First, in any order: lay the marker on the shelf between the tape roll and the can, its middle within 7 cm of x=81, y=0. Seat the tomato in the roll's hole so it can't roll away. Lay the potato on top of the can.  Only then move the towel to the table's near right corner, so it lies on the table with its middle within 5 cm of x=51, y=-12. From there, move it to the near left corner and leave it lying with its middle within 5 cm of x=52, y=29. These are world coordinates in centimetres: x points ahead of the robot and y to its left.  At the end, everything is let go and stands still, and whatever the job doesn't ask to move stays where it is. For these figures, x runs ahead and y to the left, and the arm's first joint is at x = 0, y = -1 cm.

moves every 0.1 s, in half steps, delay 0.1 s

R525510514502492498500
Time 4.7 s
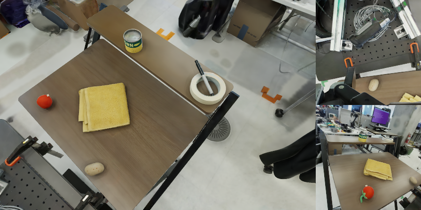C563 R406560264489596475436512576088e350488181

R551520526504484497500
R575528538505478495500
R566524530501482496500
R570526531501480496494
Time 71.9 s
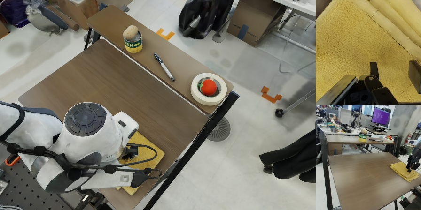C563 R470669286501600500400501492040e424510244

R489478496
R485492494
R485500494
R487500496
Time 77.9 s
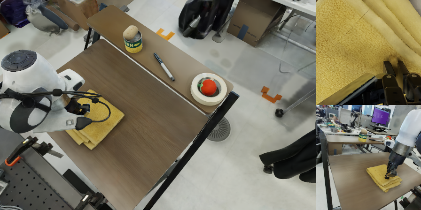C563 R428673324502600502401502488009e404514266

R435492547495506505492
R431492550495508505492
R424492555495508505491
R436490545495508505492
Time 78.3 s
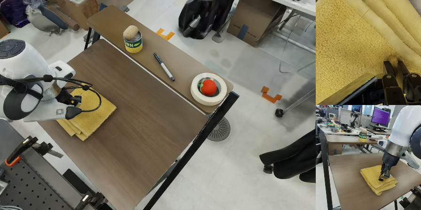C563 R419673332502600502401502488009e399515269

R433490547495506505492
R431490550495508505491
R427492552495508505492
R434492545495508505492
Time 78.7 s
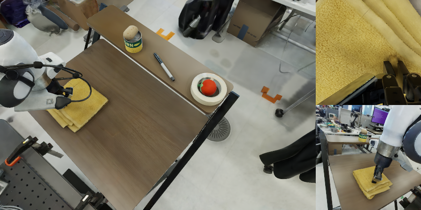C563 R411673340502600503401502489009e394517272

R440492540495508505492
R447492533495508505492
R454490528493508505492
R459490523493506505491
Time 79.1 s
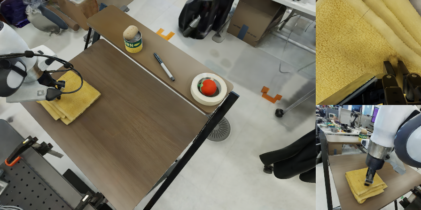C563 R403673347502600503401502490009e390519275

R463490520493506505491
R466490516495506505492
R469490511495506505491
R471490509495508505492
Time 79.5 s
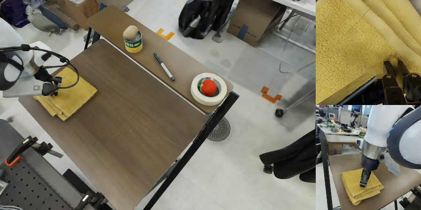C563 R399674351502600502401502490009e388520276

R474490504495508505491
R474488504493506505491
R474488502493506505491
R478488502493506505491
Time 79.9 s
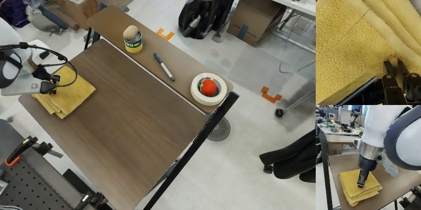C563 R398674353502600503401502490009e387521277

R480488499495506505491
R481490497495506505531
R483490495495506505531
R483488495495506505530
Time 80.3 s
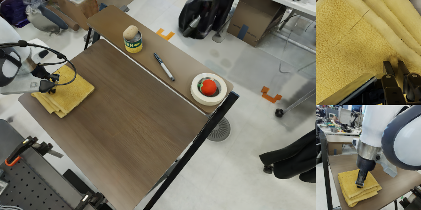C563 R397674354502600502401502490015e387521277

R483488493495506505521
R485488492495504505512
R487488494496504503500
R493488495
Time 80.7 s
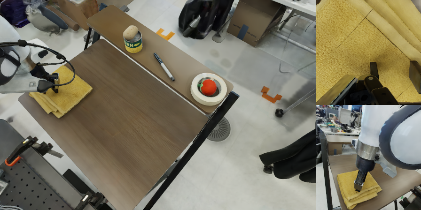C563 R395674353501600501400501492041e386521277

R497488496
R499490496
R502492498
R501494496
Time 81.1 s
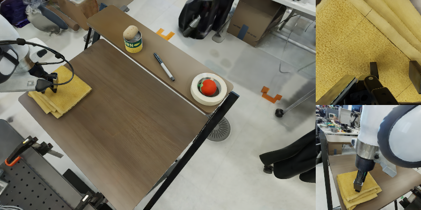C563 R395673353500600500400500493041e386521277

R501496496
R501498494
R501500494
R501500496
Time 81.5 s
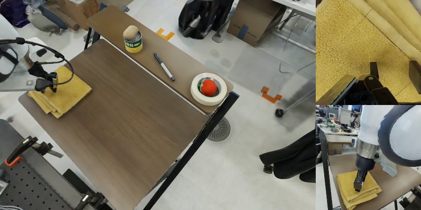C563 R395672353500600500400500493041e386520277

hold
hold
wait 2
R502464502
R502426502
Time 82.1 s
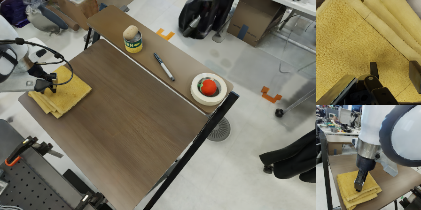C563 R395672353500600500400500493041e386519276

R500392500500498500518
R499370496498498500518
R497364492498498502530
R496366488498498502521
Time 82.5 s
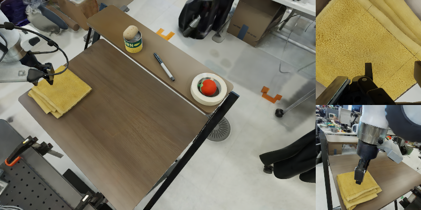C563 R395658354501600501400501493056e385512271

R498370486498498502528
R498374486498498502519
R496412487498498502516
R496450488498498502509
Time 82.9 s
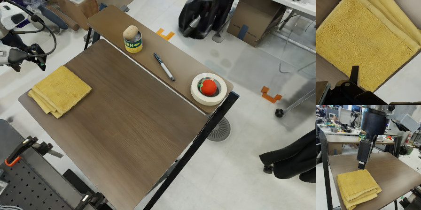C563 R395639354501600501400501494084e384501262

R494484491
R495504493
R497508496
R498506500
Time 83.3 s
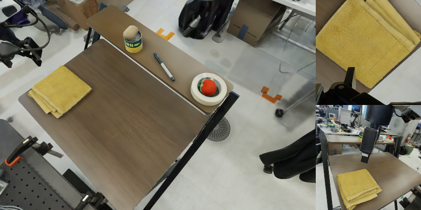C563 R395634352501600501400501494088e383498258

R499504504
R499504506
R499504506
R501504506
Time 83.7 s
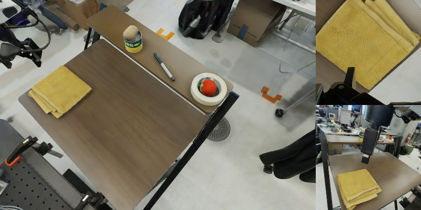C563 R395634352500600500400500493088e384498258

R501504506
R501502506
R501502506
R501500506
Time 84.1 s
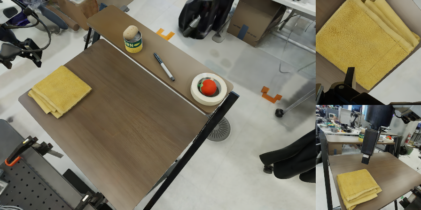C563 R395635352500600500400500493088e384498258

R501500506
hold
hold
hold
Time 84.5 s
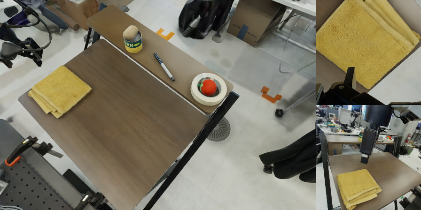C563 R395635353500600500400500493088e384499258

hold
hold
hold
hold
